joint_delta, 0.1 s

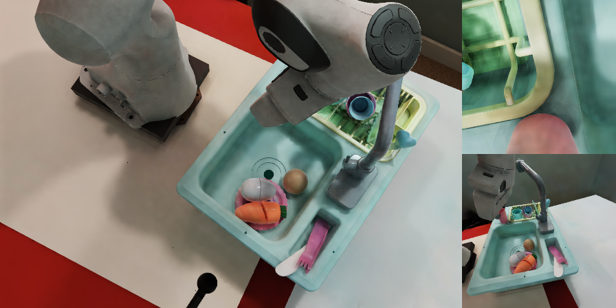R joints 5 -19 7 -172 20 134 60, 235 71 162, -32 15 -94, -35 -93 -2, 40. Camera 300 -257 828, -14 25 -96, 87 49 0

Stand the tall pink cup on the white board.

R499496500501498494501497
